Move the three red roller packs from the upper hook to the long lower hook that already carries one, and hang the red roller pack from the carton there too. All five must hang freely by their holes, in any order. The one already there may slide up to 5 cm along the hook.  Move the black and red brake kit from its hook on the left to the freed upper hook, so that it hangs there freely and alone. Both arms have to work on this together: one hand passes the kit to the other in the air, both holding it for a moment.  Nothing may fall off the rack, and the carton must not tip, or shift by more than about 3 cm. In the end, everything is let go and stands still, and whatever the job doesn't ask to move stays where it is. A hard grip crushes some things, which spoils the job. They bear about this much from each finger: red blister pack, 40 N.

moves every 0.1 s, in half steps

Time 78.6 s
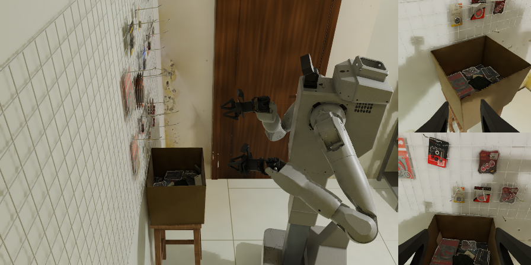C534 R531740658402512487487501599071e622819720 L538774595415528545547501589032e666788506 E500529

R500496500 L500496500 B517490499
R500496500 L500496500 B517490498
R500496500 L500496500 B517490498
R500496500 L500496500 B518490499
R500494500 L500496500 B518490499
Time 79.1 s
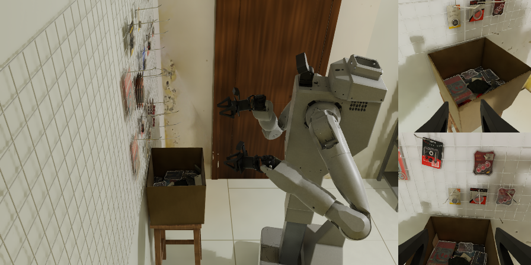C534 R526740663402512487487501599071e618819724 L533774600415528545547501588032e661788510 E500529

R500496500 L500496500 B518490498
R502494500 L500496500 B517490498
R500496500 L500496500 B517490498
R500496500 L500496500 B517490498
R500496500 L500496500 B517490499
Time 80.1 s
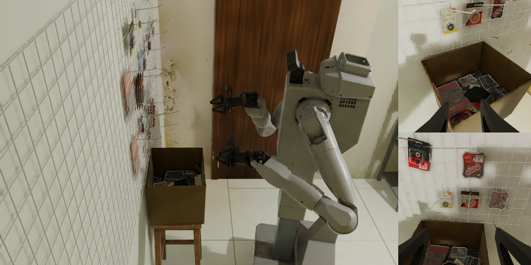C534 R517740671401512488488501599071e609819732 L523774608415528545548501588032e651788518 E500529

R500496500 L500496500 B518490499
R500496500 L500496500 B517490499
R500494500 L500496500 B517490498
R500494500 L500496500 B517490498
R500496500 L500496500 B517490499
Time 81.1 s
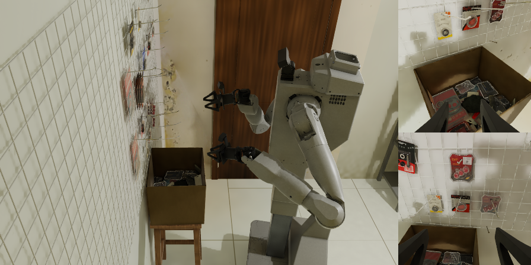C534 R508740680401512488488501599071e600819740 L513774617416528546548501588032e640788525 E500529

R500496500 L500496500 B517490498
R500496500 L500496500 B517491499
R500496500 L500496500 B517491499
R500496500 L500496500 B517491499
R500496500 L500496500 B517490498
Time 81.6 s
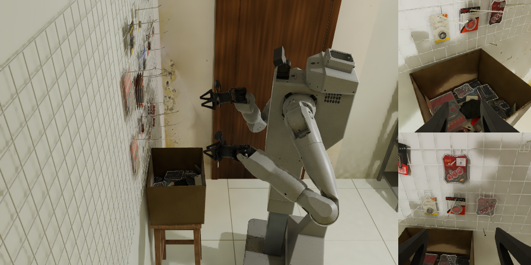C534 R503740684401512489489501599071e596819744 L509774621416528546548501587032e635788529 E500529

R500496500 L500496500 B518490498
R500496500 L500496500 B518490498
R500496500 L500496500 B518490499
R500496500 L500496500 B518490499
R500496500 L500496500 B517490499
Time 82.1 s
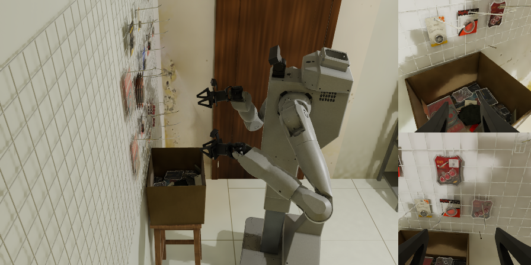C534 R499740689401512489489501599071e592819748 L504774625416528547549501587032e630788533 E500529

R500496500 L500496500 B517490498
R500496500 L500496500 B517490498
R500494500 L500496500 B517490498
R500496500 L500496500 B517490498
R500496500 L500496500 B513493499
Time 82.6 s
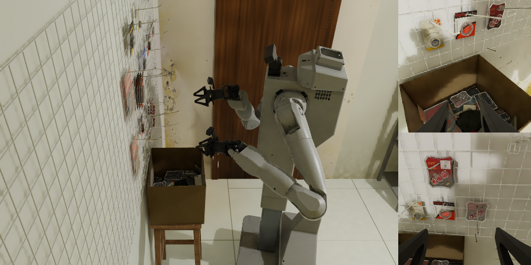C534 R494740693401512489490501599071e588819752 L499774630416528547549501587032e625788537 E500529

R500494500 L500496500 B509495500
R500496500 L500496500 B505498500
R502496500 L500496500
R500494500 L500496500
R500496500 L500496500
R492498491507502505500 L500496500
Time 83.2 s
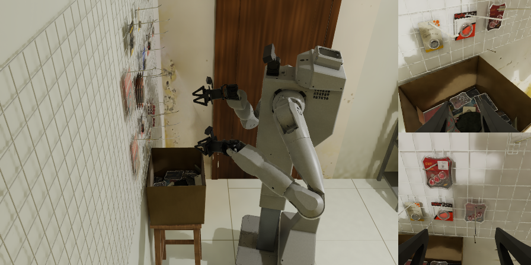C534 R493740694401511490490500599071e586818754 L498774631416528547549501587032e624788538 E500529

R482500483516502507500 L500496500
R469504470527502511500e473478518 L500496500
R459502470534504515500e467472519 L500496500
R456506466536506515500 L500496500
R457508460535504513500 L500496500
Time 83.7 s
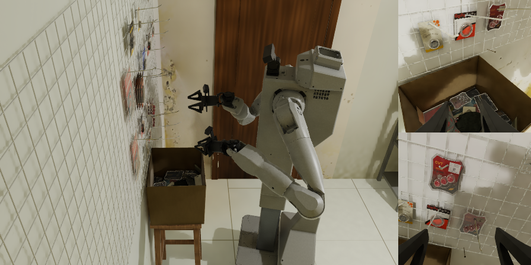C534 R485743684400503494493474596071e579813758 L498774631416528547549501587032e624788538 E500529

R455500469536506517500 L500494500
R455498469536504517500e458464513 L500496500
R444498469532504516500e462470496 L500496500
R440506466524504509500 L500496500
R447506462520502506500 L500496500
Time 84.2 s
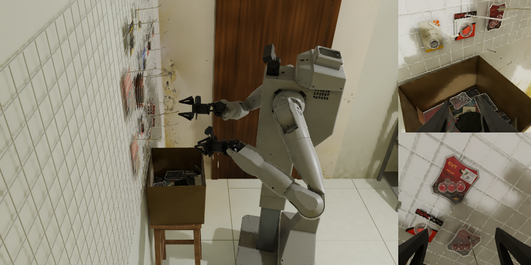C534 R473747676400494497501447585071e569806761 L498774631416528547549501587032e624788538 E500529

R443488471509500506500 L500496500
R439486480e473486467 L500496500
R441490480e480492461 L500496500
R455498479 L500496500
R476502483 L500496500
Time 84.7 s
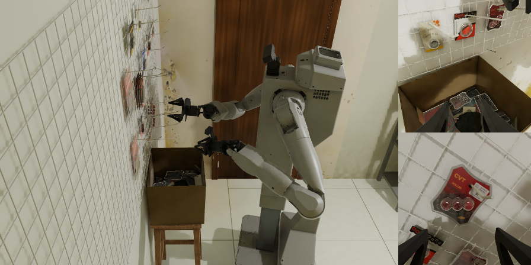C534 R459746671400491497503445584071e562802755 L498774631416528547549501587032e624788538 E500529

R478498490 L500496500
R474494495 L500496500
R476490495 L500496500
R481494496 L500496500
R483494495e497498486 L500496500
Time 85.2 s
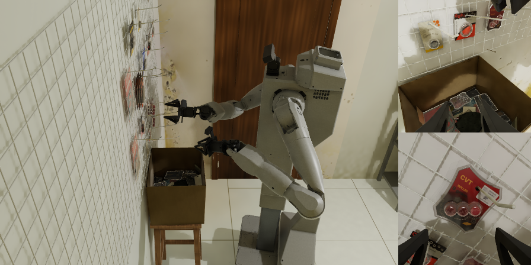C534 R455746670400491497502445583071e559800754 L498774631416528547549501587032e624788538 E500529

R485494495e497498486 L500496500
R485494497 L500496500
R485496497 L500496500
R489498496 L500496500
R495494495 L500496500
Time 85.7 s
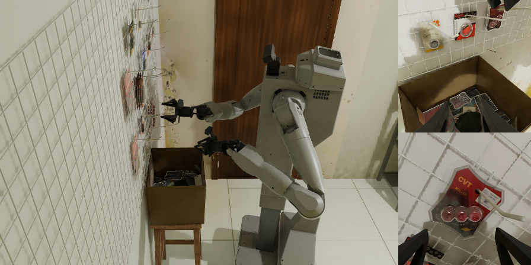C534 R451746671400491498503445584071e559800752 L498774631416528547549501587032e624788538 E500529

R499492496 L500496500
R499494496 L500496500
R500496498 L500496500
R500496498 L500496500
R500494498 L500496500
R500496498 L500496500
R500496500 L500496500
L500496500
L500496500
L500496500
L500496500
L500496500
L500496500
R484496501501498504500 L500496500
R472496502501496506500 L500496500
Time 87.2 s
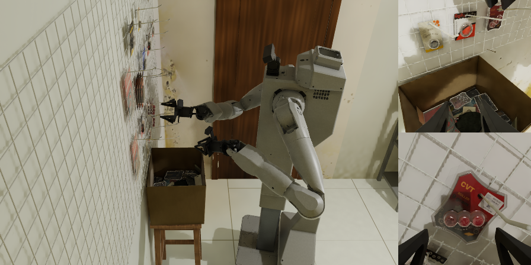C534 R450745669401490495501446584072e558799752 L498774631416528547549501587032e624788538 E500529

R470494504 L500496500
R475490507 L500496500
R480492504503500504500 L500496500
R482494502 L500496500
R486492503 L500496500
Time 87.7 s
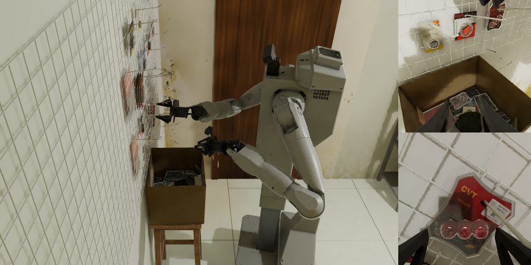C534 R444745669401488494502445584072e555797753 L498774631416528547549501587032e624788538 E500529

R488494502 L500496500
R488494501e489482508 L500496500
R484494501e489480508 L500496500
R488490502 L500496500
R493492506500500502495 L500496500
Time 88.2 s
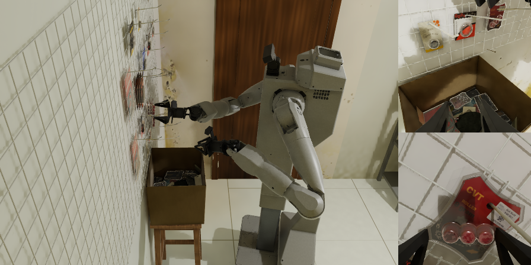C534 R442746668401488493501445583071e554795753 L498774631416528547549501587032e624788538 E500529

R499494504500500500495 L500496500
R499494504500500500490 L500496500
R499494504500500500490 L500496500
R499494504500500500490 L500496500
R498494502500500500490 L500496500
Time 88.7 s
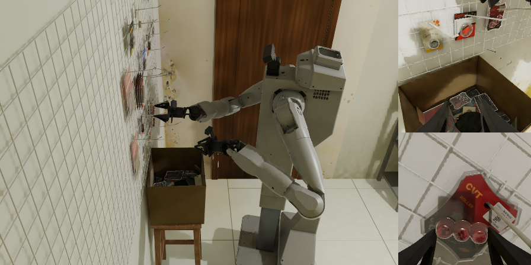C534 R441746669401488493501445583054e554794754 L498774631416528547549501587032e624788538 E500529

R500496500500500500490 L500496500
R500496500500500500495 L500496500
R500496500500500500495 L500496500
R500496500500500500495 L500496500
R500496500500500500505 L500496500
R500496500 L500496500
R500496500 L500496500
R500496500 L500496500
R500496500 L500496500
R500496500 L500496500
R500496500 L500496500
R500494500 L500496500
R500496500 L500496500
R500496500 L500496500
R500496500 L500494500
R500496500 L500496500
R500496500 L500496500
R500496500 L500496500
R516494501 L500496500
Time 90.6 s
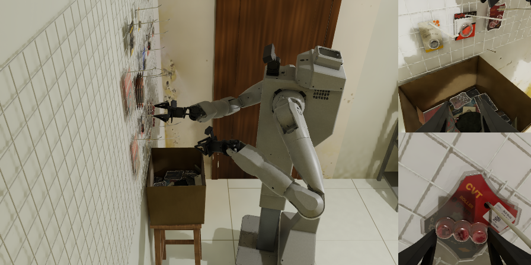C534 R442745669401488493501445583054e554795754 L498774631416528547549501587032e624788538 E500529

R533490501 L500496500
R553490501 L500496500
R564496501 L500496500
R567496500 L500496500
R566496501 L500496500
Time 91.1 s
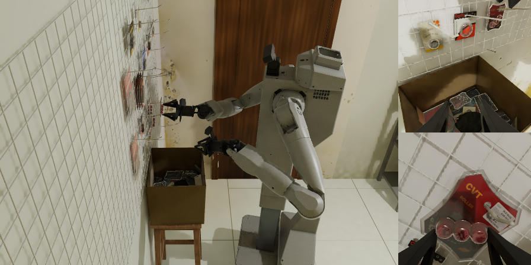C534 R455744669401488493500445583054e558798757 L498774631416528547549501587032e624788538 E500529

R553492501 L500496500
R543490501 L500496500
R537488502 L500496500
R535486501 L500496500
R551494508502498498500e528518508 L500496500
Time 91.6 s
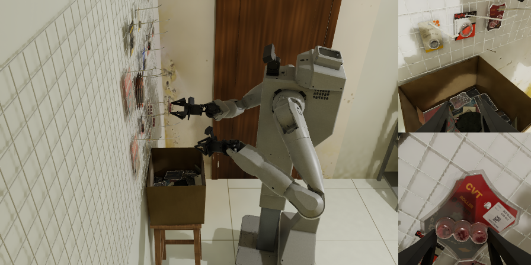C534 R465741670401488493500444583054e562801759 L498774631416528547549501587032e624788538 E500529

R566500515503496495500e537520521 L500496500
R548504513 L500496500
R528524527505494495500 L500496500
R525540542507492492500 L500496500
R531544559509492492500 L500496500
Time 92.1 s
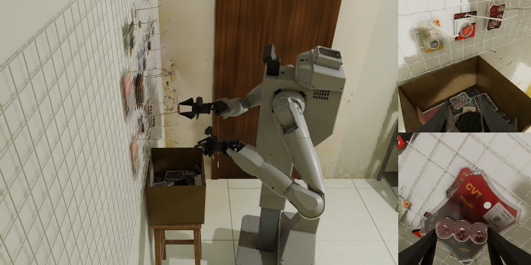C534 R475746675401493486493441581054e569802768 L498774631416528547549501587032e624788538 E500529

R520530545505496495500 L500496500
R520534539505494493500 L500496500
R525536542507490492500e537468580 L500496500
R531544551509488492500e547458596 L500496500
R517532552507496494500 L500496500
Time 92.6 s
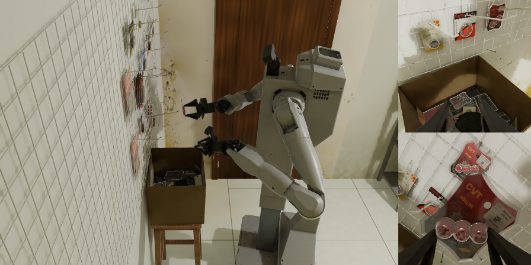C534 R481756686402501479483438577054e579798786 L498774631416528547549501587032e624788538 E500529

R518530549507496494500 L500496500
R524534546507492492500 L500496500
R530540547507488492500e552450581 L500496500
R516534546507496494500e538454564 L500496500
R497532533505498495500 L500496500
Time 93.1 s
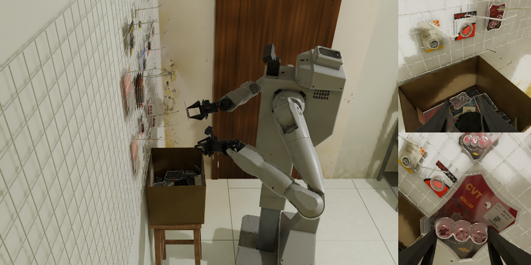C534 R486766696404508473475435572054e590790802 L498774631416528547549501587032e624788538 E500529

R486520521504496497500 L500496500
R483518518 L500496500
R489510515 L500496500
R486510509 L500496500
R484506501e493486504 L500496500
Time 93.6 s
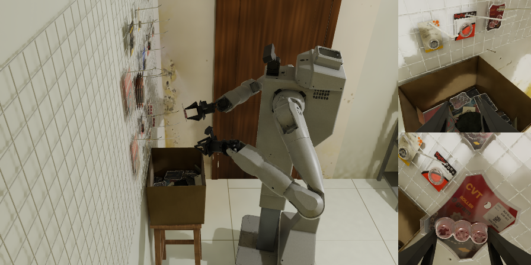C534 R482770699404509472473435571054e591788804 L498774631416528547549501587032e624788538 E500529

R484504499e488486502 L500496500
R484498501 L500496500
R484498503 L500496500
R488500501 L500496500
R487502499 L500496500
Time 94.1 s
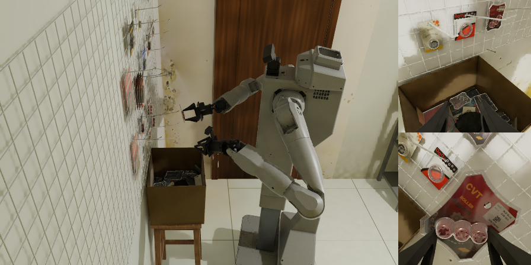C534 R479772700404509472473435571054e589787805 L498774631416528547549501587032e624788538 E500529

R491498498 L500496500
R495494497 L500496500
R499494496 L500496500
R499494496 L500496500
R499494496 L500496500
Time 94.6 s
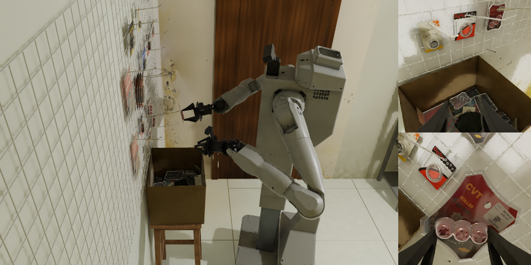C534 R478772700404509472474435571054e589787804 L498774631416528547549501587032e624788538 E500529

R502494498 L500496500
R500496500 L500496500
hold
L500496500
R502496500 L500496500
R500496500 L500496500
L500496500
L500496500
R500496500 L500496500
R500496500 L500496500
R502500498 L500496500
R502504498 L500496500
R502504498 L500496500
L500496500
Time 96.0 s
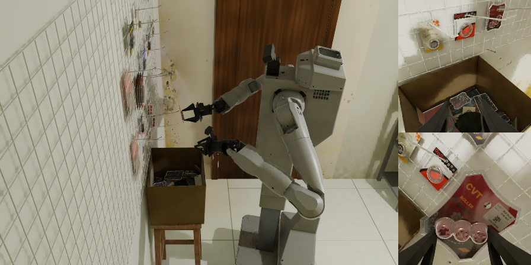C534 R478772700404508472474434571054e589787804 L498774631416528547549501587032e624788538 E500529

L500496500
L500496500
L500496500
L500496500
L500496500
L500496500
L500496500
R500496500 L500496500
R498496500 L500496500
R500496500 L500496500
R500496500 L500496500
R500496500 L500496500
R500496500 L500496500
R496498501 L500496500
R492502502 L500496500
R490504502 L500496500
R488502502 L500496500
R488500501 L500496500
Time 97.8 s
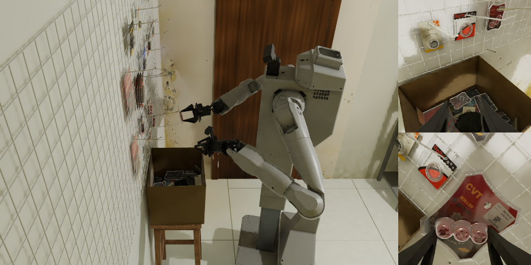C534 R476774700404508472474435571054e589787804 L498774631416528547549501587032e624788538 E500529

R488500501 L500496500
R492500500 L500496500
R496496499 L500496500
R498496498 L500496500
R500496498 L500496500
R500494500 L500496500
R500494500 L500496500
R500496500 L500496500
R500496500 L500496500
R500496500 L500496500
R500494500 L500496500
R498494500 L500496498
R500496500 L500496500
hold
L500496500
R492502500 L500496498
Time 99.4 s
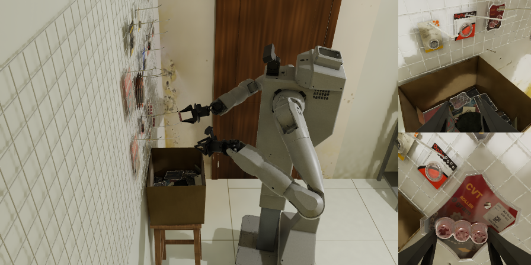C534 R475775700404508472474435571054e588787803 L498774631416528547549501587032e624788538 E500529

R485506499 L500496500
R475508499499504504500
R471504496499508506500 L500496500
R464506495500512510500 L500496500
R458506495499516513500 L500496500
